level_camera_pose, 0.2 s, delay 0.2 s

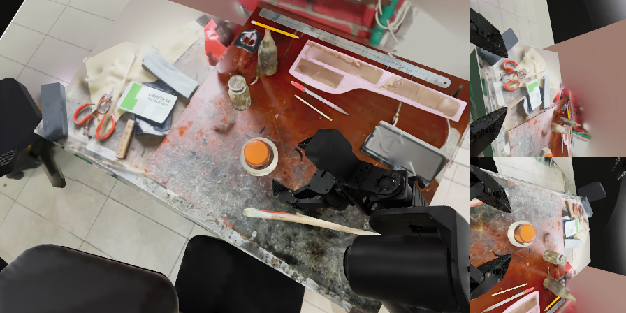R 14 601 167, -58 68 44, 60 0 80, 84. L -553 529 234, 48 58 67, 80 4 -60, 95. Camera 704, -14 95 29, 99 14 0
R504650292442568544560500580084 L362632308548558567580504440095

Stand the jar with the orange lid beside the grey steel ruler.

R487656303436571531544500590085
